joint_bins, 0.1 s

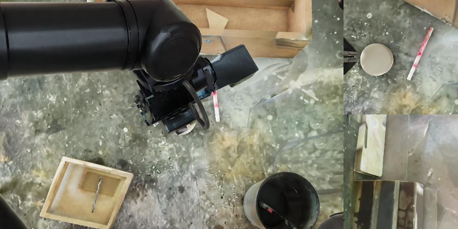R joints 0 -9 0 -117 -9 42 5, 565 -226 113, 95 16 -28, 16 -99 -2, 107. L joints -98 40 -111 -116 126 69 37, 305 143 72, 0 0 -100, -89 -46 0, 5. Camera 154 192 842, 20 -7 -98, -1 -100 7

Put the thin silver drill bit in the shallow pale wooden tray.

128 128 128 128 128 128 128 255 125 147 124 112 130 127 136 0
